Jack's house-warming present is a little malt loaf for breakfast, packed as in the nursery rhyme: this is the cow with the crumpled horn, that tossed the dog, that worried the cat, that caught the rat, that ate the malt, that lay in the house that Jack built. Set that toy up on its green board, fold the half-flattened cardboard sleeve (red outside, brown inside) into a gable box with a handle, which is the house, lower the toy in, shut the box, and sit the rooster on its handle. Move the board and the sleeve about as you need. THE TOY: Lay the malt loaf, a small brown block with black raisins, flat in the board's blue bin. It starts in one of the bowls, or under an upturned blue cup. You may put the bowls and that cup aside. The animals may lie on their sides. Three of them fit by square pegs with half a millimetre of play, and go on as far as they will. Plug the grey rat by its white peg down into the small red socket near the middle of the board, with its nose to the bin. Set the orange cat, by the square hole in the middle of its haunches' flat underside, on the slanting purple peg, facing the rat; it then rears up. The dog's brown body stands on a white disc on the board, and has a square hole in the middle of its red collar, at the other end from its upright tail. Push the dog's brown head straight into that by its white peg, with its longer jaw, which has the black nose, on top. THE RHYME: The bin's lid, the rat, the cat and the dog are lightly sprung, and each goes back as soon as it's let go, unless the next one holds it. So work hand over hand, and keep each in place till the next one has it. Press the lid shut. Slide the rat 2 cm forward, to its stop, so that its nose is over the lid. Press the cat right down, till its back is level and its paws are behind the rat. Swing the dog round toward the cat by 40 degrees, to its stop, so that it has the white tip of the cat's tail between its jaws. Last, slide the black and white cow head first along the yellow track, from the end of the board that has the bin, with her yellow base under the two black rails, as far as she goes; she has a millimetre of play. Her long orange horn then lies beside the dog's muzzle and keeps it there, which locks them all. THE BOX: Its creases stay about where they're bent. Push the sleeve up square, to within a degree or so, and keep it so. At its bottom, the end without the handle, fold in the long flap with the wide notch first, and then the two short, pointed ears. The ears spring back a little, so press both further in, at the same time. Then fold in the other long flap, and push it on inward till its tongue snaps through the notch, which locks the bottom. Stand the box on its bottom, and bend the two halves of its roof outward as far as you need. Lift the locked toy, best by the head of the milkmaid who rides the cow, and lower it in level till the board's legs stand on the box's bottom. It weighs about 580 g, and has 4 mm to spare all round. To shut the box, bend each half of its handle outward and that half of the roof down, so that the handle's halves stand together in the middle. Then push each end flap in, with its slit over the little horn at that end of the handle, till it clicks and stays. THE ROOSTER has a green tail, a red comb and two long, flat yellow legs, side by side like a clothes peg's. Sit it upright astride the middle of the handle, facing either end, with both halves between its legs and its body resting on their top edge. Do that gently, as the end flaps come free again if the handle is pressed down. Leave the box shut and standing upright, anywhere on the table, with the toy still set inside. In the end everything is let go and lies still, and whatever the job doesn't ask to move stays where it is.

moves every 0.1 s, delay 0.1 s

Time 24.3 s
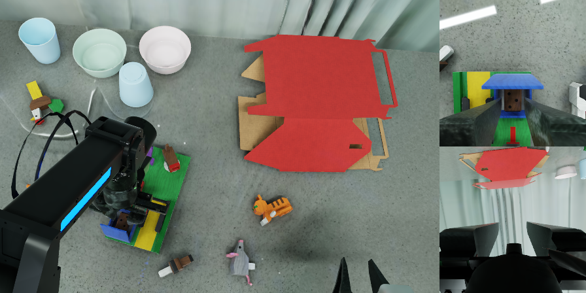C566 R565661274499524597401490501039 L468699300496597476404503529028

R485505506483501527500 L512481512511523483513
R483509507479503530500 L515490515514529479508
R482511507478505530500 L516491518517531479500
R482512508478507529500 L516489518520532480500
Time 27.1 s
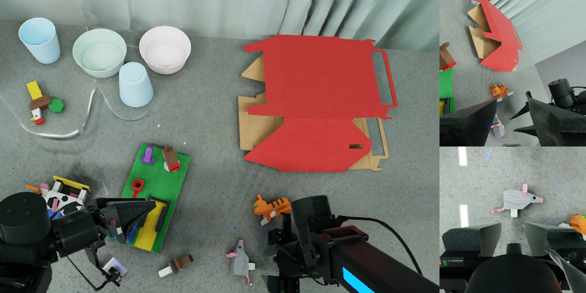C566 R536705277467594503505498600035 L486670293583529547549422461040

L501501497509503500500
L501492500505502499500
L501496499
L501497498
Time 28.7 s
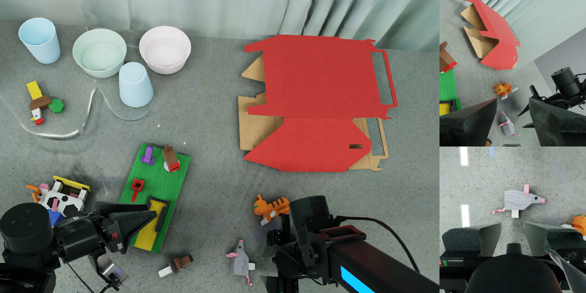C566 R535708277467595502505500600035 L486670292585526546548425454040

R496508503
R498507501
R498508500
R498509500
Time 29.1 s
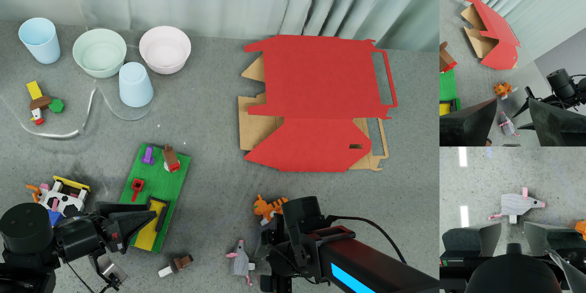C566 R533710278467594503506499600035 L486670292585526546548425454040

R499509500
R499507499
R500506499500501499489
R499506499500500499489
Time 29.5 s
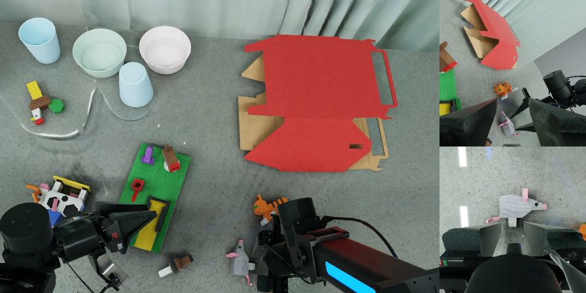C566 R532713278467594503506499600030 L486670292585526546548425454040

R501505499500500499479
R501502499500500500484
R502501499500500500492
R502501499
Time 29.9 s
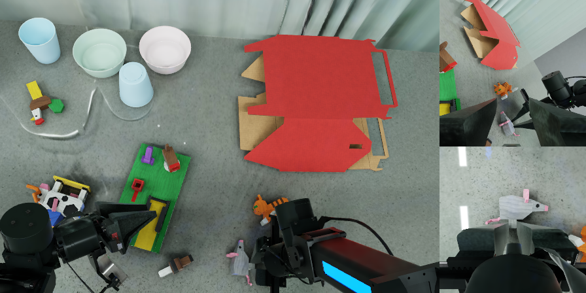C566 R532713278467594503506499600012 L486670292585526546548425454040

hold
hold
R501501499500500500489
R501501499500500499489
R500501499500500499489
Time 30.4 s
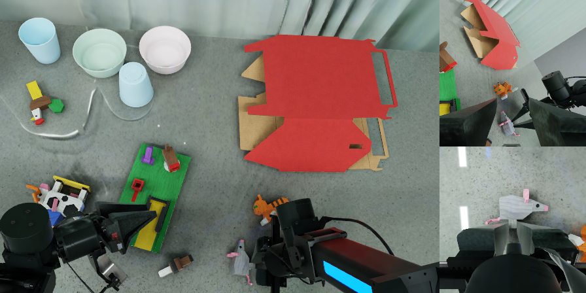C566 R532713278467594503506499600012 L486670292585526546548425454040

hold
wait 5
R500485500 L509502505
R499469501 L518504509
R485457513508496503490 L514504508
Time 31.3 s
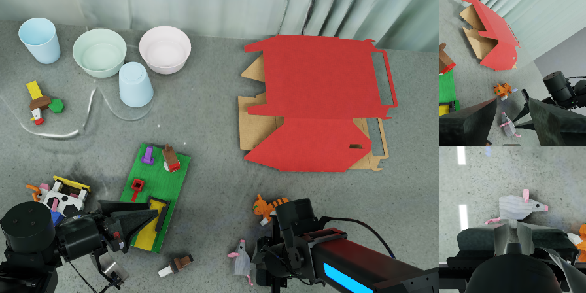C566 R533709278469595503506499600012 L489671294585525546547425453040

R471454525515492505490 L504503504
R460456535522488506490 L499502502
R456457540525486507490 L500502501
R455458543527485507490 L500502501
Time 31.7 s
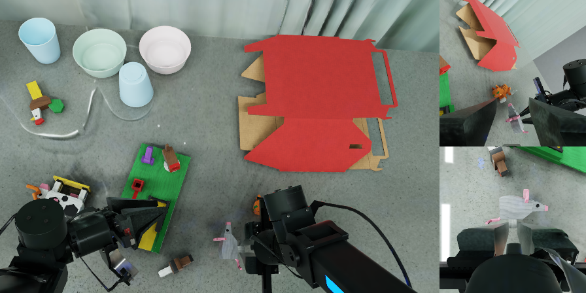C566 R522696286465592517496481598012 L491671294585525546547426453040

R454456545528485507490 L500502501
R453454545529485507490 L500502501
R453453545529485507490
R470467530519490505490
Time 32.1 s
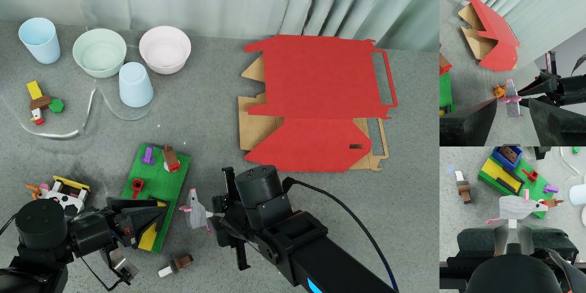C566 R504681301453579539480447583012 L490671295585526546548425454040

R486481516510495503490
R496491506504498502490
R497492505503499502490
R496491506503499502490
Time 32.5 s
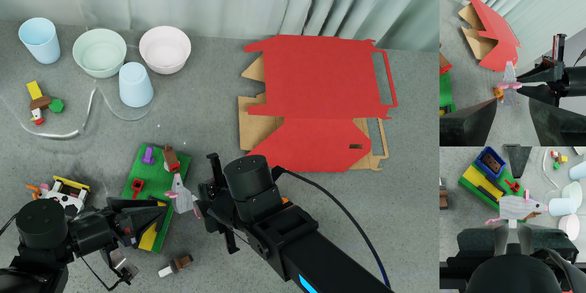C566 R501678304451576542478442579012 L490671295585526546548425454040

R496491506503499502490
R497492505503499502490
R498495503
R499497502
R499498500
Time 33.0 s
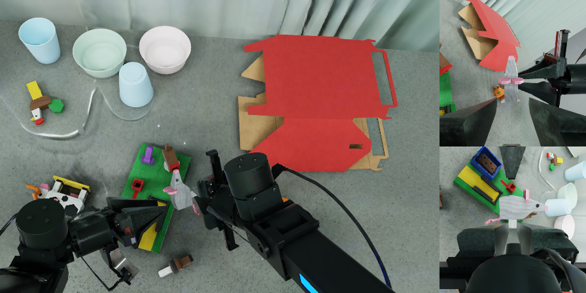C566 R501677305450574544478440577012 L490671295585526546548425454040

hold
hold
hold
hold
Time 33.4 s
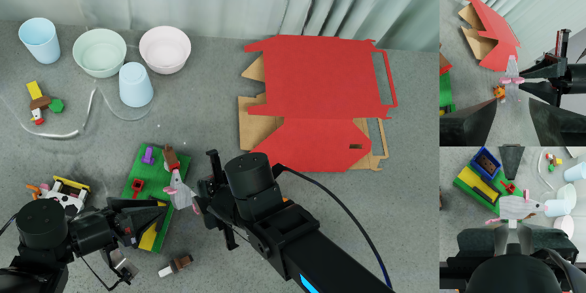C566 R501676305449574544478440577012 L490671295585526546548425454040

L507503503500501499500
L514506506
L514506507500501499500
L511504506
L509503505
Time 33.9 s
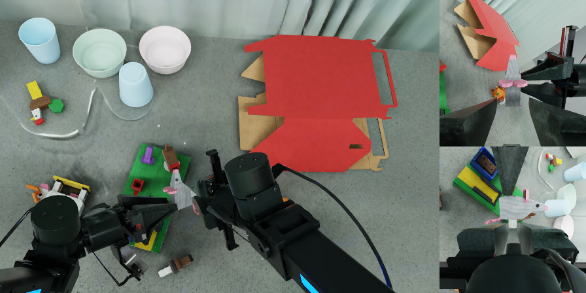C566 R501676305449574544478440577012 L495674297586525545546425453040

L509502504
L507502504
L505501503
L504502503500500499493
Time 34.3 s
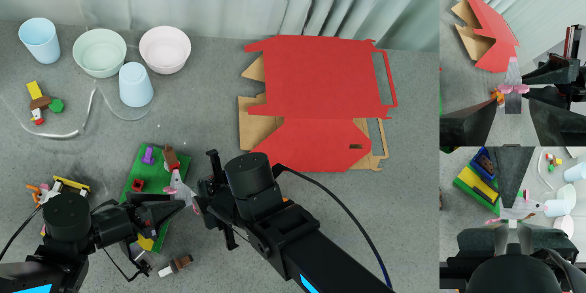C566 R501676305449574544478440577012 L498674298586525545546425453040

L506502503500500499493
L506502503500500500495
L503500501500500500481
L500501501500500500482
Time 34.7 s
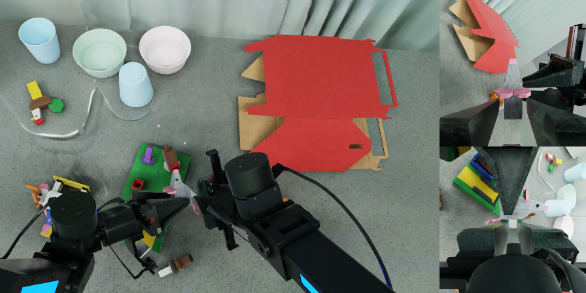C566 R501676305449574544478440577012 L500675299586524545545424453030

L500501500500500500489
hold
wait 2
L499501499500500500489
hold
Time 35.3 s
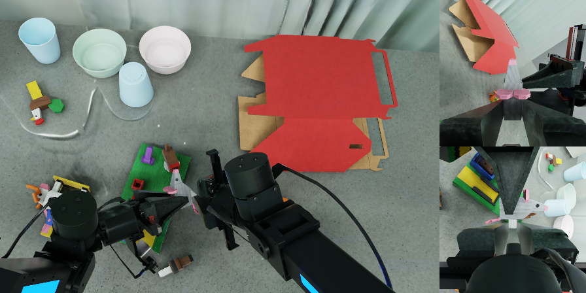C566 R501676305449574544478440577012 L500675299586524545545424453020

hold
hold
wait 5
R500500500500500500514
R500500500500500500507
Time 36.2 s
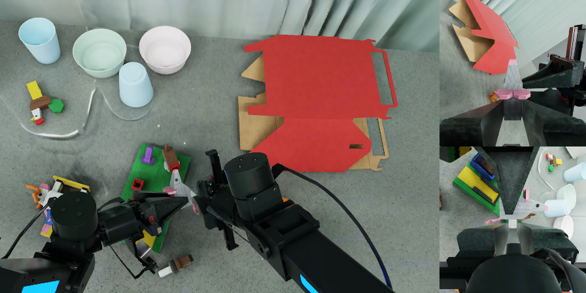C566 R500676305449574544478440577013 L500675299586524545545424453020

R504495497500500500513
R508492494500501499506 L501498501
R514485490 L501498501
R519483485 L501498501
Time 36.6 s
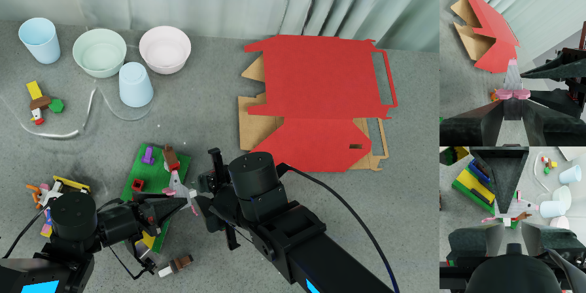C566 R502671304448572545479438575025 L500676299586524545546424454020

R515492487498500498500 L501498501
R508502492498499498500
R503508495497499498500
R503507497498500498500
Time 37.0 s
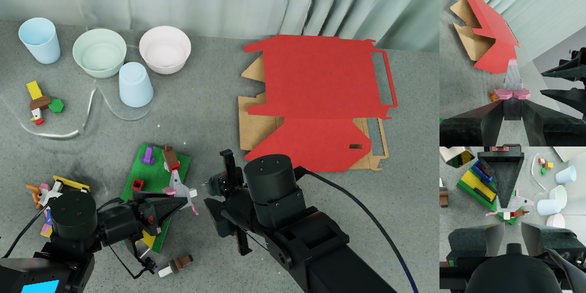C566 R505667302448572545479438576025 L500675299586524545545424453020

R503506497
R503505498
R502504498
R502503499
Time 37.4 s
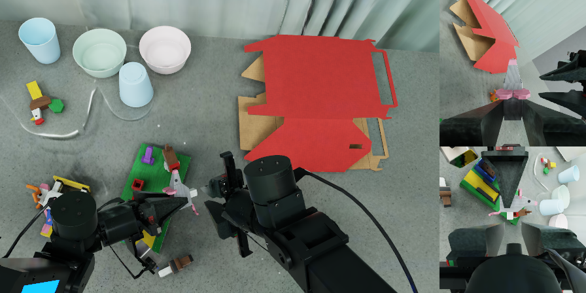C566 R505668301448573544479439576025 L500675299586524545545424453020

R502502499
R501502500
hold
hold
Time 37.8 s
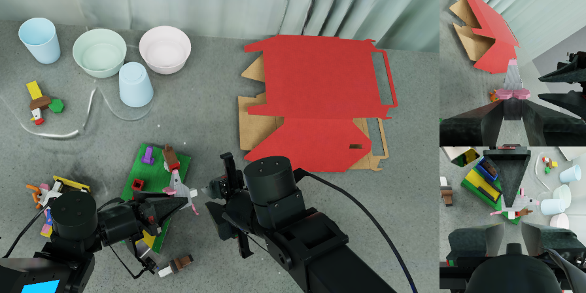C566 R505669301449574544478439577025 L500675299586524545545424453020

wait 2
R525495501509494491500 L500481504494497499490
R550491502519488482500 L500463508489495498490
R564490501524484475500 L499474518478490497490
R564491498524482471500 L497500523467486496490
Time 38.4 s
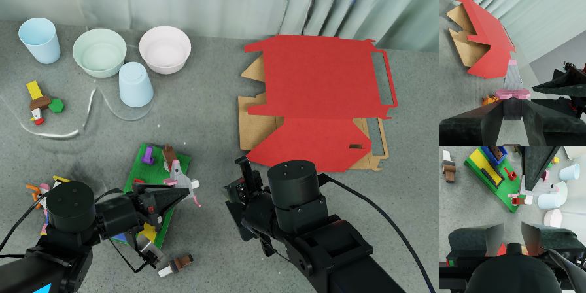C566 R521666301457573552460432562025 L501663303585525546545419461020

R560493492521481469500 L496517523460483496490
R560494490520481468500 L496516523461482495490
R557496486517481467500 L496517522462481495490
R555496484516481466500 L495519520462479495490
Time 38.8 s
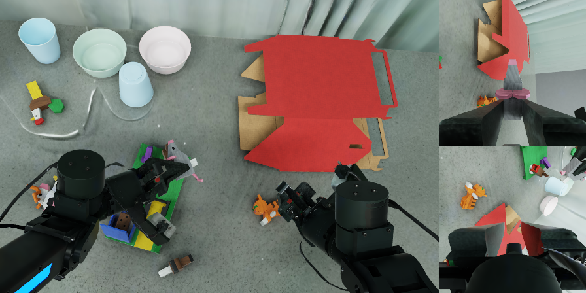C566 R544664297472572563425443533025 L500666313577542548543410510020

R552497480513481465500 L494519517463478496490
R550498479511481464500 L493519515464478496490
R547500476509482463500 L492519513465477496490
R545501475507482463500 L491519511465475496490
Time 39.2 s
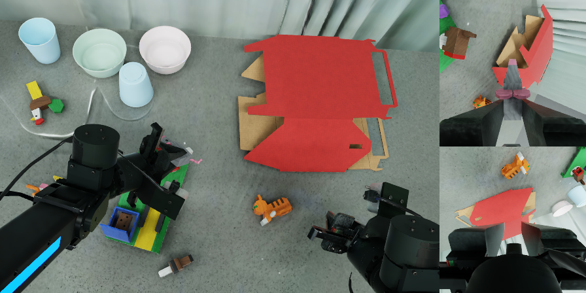C566 R562665290488572569404473512025 L499670320568556547532420550020

R527500485504488476500 L491518508466474497490
R509499495502493490500 L490518507467473498490
R499498501501496498500 L489518504468472499490
R498497502 L488517502469471499490
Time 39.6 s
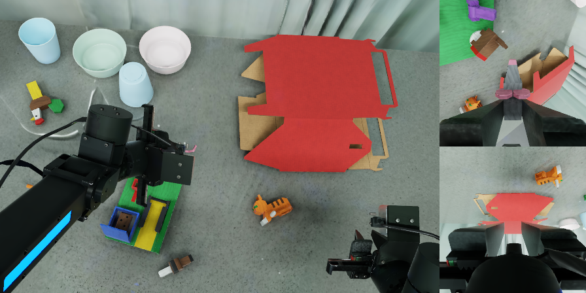C566 R573666284499571570400500499025 L496675326556571541508446584020

R497497502 L487516499470471500490
R497497502 L486516498471470501490
R498497501 L485515496472469502490
R498497501 L484514494473468503490
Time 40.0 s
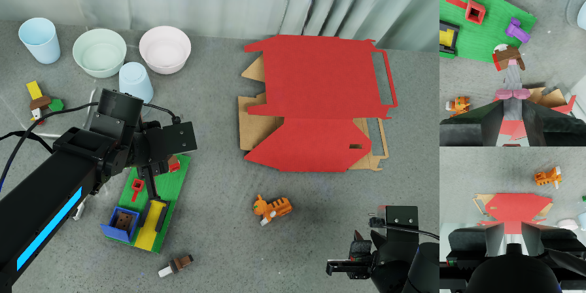C566 R572666284498571570400500498025 L490680328541586531471480594020

R499497501 L483512492475467505490
R500498501 L482511490476466506490
R500498501 L482510487477466508490
L480510486478465509490
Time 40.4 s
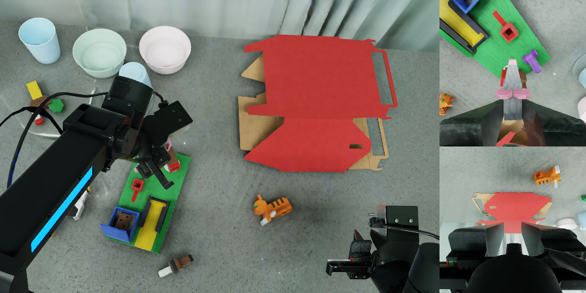C566 R572666284498571571400500497025 L484683327525595519436502577020

L479509484480465511490
L477509483481464512490
L479513483484468512490
L481519484486472511490
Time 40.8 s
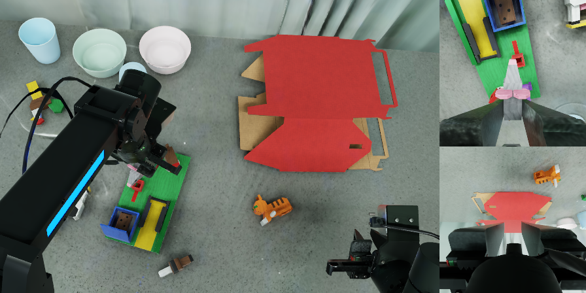C566 R572666285498571571400500497025 L477686323509600504410506543020

L487525489491483508490
L493528494496492505490
L496518498498498502490
L497509500
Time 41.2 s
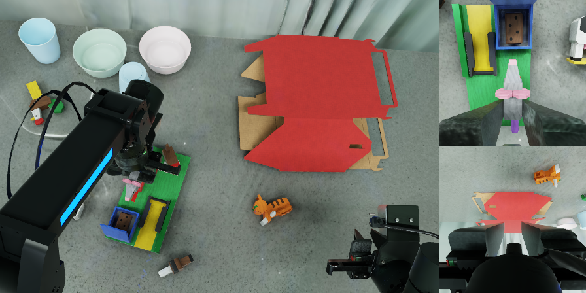C566 R572665285498571571400500497025 L474695320503600498405503530020

L497502499
L497502499
L497502499
L497502499
L497502499
L498501499
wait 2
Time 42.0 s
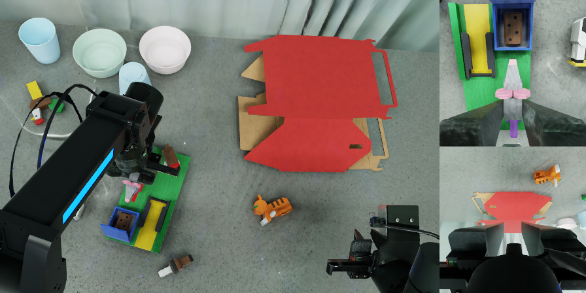C566 R572665285498571571400499497025 L474695320502600497405503530020

hold
hold
L500503500501500500490
L500506500
L500507501
